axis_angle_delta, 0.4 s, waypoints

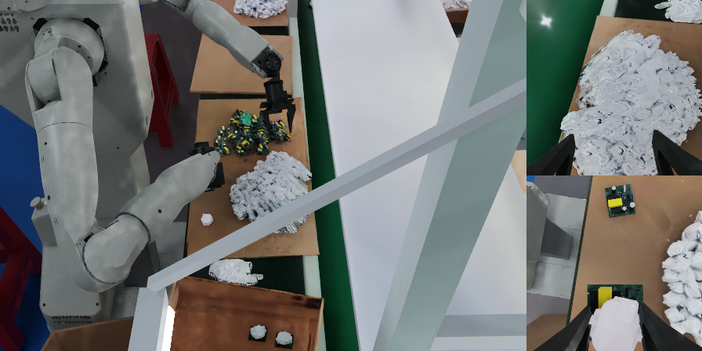R 290 -99 113, -7 44 -89, 99 17 0, 38. L 513 82 163, 13 -78 -61, -99 -17 0, 62. Camera 454 -1288 1386, 0 69 -72, 100 0 0

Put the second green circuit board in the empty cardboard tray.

right position: 2.9 -16.1 0.3; rotation: -0.08 -0.01 -1.00 6.2; gripper: 3.1
left position: 0.0 0.0 0.0; rotation: -0.24 -0.03 -0.97 0.1; gripper: 6.2
